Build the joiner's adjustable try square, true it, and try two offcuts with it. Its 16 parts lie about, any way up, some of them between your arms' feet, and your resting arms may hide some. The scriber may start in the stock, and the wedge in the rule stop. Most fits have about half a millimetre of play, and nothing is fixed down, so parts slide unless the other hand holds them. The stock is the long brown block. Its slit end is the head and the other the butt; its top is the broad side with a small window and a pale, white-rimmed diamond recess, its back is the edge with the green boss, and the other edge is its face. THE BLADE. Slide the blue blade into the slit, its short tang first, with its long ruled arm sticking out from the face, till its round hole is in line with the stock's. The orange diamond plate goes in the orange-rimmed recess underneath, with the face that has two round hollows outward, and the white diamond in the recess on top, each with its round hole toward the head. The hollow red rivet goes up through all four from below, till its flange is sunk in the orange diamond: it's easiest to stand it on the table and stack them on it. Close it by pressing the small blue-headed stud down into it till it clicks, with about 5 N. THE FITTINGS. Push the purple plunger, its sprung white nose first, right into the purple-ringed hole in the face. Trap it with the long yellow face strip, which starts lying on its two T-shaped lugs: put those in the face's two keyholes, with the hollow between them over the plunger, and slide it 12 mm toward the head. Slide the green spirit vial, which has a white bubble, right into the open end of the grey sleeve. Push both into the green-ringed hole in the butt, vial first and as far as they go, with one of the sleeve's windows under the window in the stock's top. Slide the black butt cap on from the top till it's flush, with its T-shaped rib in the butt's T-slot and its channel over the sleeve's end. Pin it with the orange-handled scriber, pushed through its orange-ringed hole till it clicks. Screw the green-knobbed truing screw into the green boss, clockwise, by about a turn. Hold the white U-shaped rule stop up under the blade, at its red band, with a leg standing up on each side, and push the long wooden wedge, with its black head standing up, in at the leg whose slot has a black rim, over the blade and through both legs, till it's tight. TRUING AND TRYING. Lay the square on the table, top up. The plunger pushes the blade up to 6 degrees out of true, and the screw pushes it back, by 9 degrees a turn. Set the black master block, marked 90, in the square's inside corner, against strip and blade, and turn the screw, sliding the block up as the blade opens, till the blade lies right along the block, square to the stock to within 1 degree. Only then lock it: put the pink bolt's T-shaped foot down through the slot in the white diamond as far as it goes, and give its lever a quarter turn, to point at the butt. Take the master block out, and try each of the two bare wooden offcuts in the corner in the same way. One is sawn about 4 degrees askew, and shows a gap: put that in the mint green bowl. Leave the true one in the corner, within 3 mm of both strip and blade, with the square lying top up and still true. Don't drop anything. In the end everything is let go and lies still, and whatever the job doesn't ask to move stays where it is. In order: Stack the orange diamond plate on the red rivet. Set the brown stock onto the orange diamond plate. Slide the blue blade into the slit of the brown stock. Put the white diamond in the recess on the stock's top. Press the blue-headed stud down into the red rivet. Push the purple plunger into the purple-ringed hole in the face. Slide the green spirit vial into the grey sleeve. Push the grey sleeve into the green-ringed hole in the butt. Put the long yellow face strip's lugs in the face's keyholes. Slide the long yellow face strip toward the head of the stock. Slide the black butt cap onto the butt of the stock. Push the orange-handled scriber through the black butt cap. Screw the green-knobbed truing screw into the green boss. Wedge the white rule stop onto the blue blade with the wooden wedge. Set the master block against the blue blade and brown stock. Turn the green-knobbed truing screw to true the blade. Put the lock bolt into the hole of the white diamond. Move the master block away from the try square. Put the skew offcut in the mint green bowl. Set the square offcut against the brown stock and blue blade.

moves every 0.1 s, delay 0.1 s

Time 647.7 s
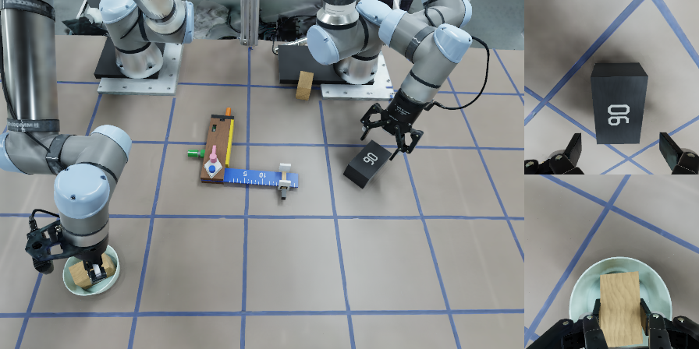C560 R409690297472594483449500586045 L583679373476594475573500431088

R500499501
R501498501
R501497501
R501496501
R501496500
R501496500
R501496499
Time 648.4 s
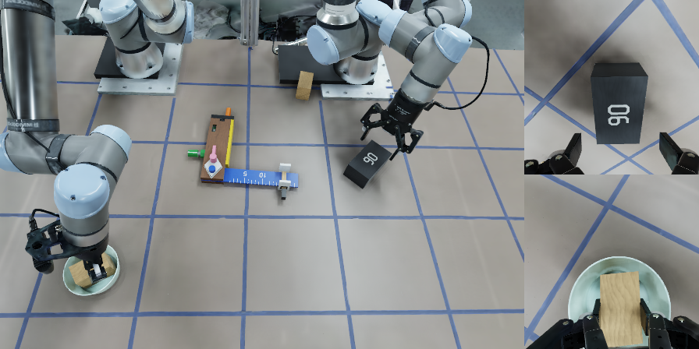C560 R409690297472595484449500586045 L583679373476594475573500431088

R501496499
R501496499
R501496499
R501497499
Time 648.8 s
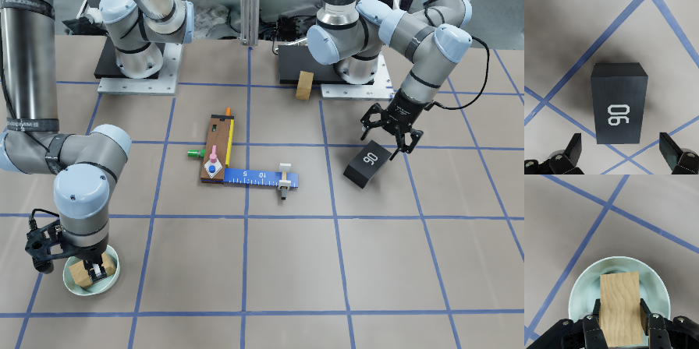C560 R410689297472595484449500586045 L583679373476594475573500431088

R501498499
hold
hold
hold
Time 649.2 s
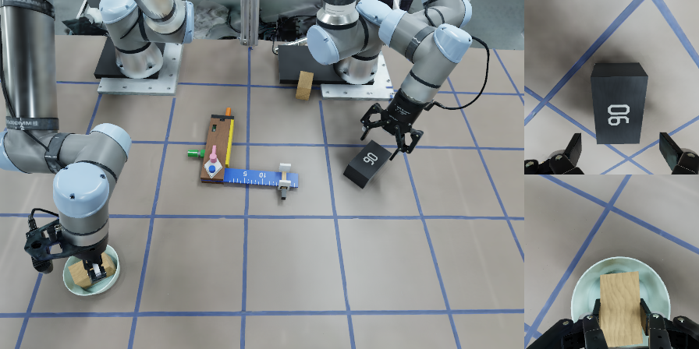C560 R410689297472595483449500586045 L583679373476594475573500431088

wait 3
R499501500500500500514
R499501500500500500512
R499501500500500500512
R500501500500500500512
